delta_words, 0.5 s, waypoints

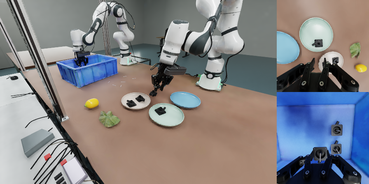R -578 390 1215, -1 100 -1, -61 -1 -80, 54. L 120 335 628, -19 98 6, -90 -15 -41, 40. Camera 479, 0 49 87, 100 0 0

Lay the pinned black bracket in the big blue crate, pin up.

R left 8 down 33 away 4 tipaway 1 cw 1 tipright 1 close 40 L right 11 down 63 near 29 tipnear 3 ccw 3 tipright 11 close 1
